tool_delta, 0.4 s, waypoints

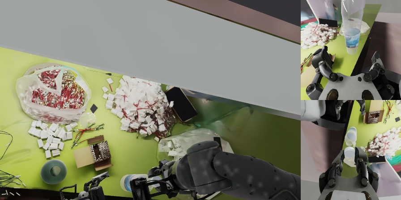R 324 772 -10, -8 99 -14, -25 11 96, 31. L 249 960 -47, 93 14 34, 35 0 -94, 120. Camera 1067, 35 90 27, 93 -37 0

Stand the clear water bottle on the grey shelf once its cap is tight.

R498491504488486488469 L500500500499501499499
